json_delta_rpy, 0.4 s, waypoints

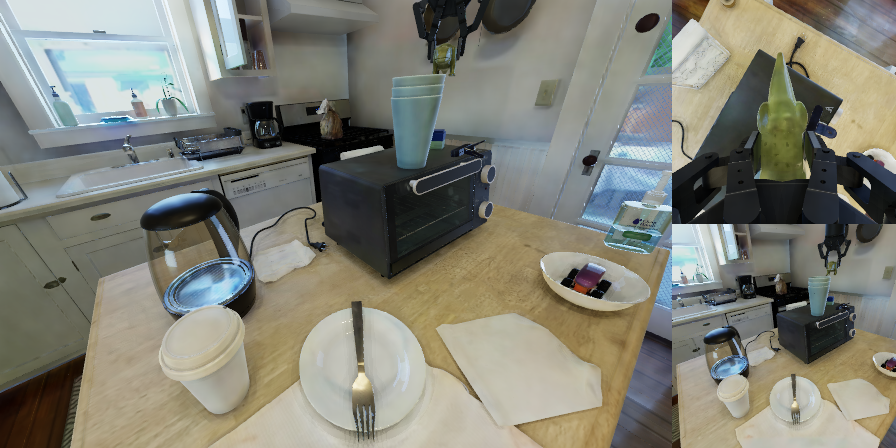R 708 -153 409, 9 -17 -98, -89 -45 0, 39. Camera 379 412 351, 70 -54 -47, -63 -77 -7

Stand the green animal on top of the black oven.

{"arm": {"position": {"x": 74.4, "y": 24.3, "z": -120.5}, "rotation": {"roll": 0.1, "pitch": 0.1, "yaw": -5.8}, "grip": 0.00}}
